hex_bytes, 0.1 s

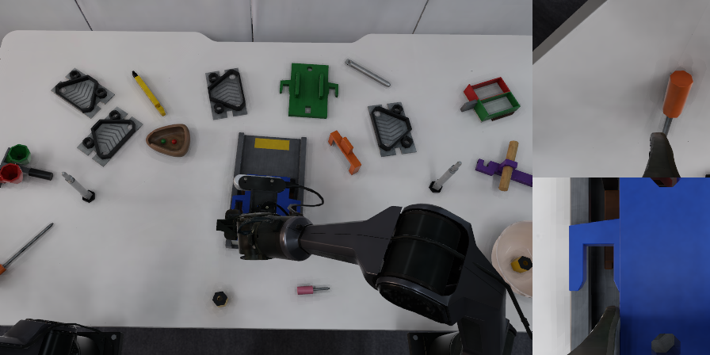R -3 814 239, 3 94 35, 100 -1 -8, 88. L -552 779 120, 30 89 35, -76 1 64, 43. Camera 858, 0 92 38, 100 0 0

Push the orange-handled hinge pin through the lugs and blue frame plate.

80080080080080080087D8087FE827800800800939
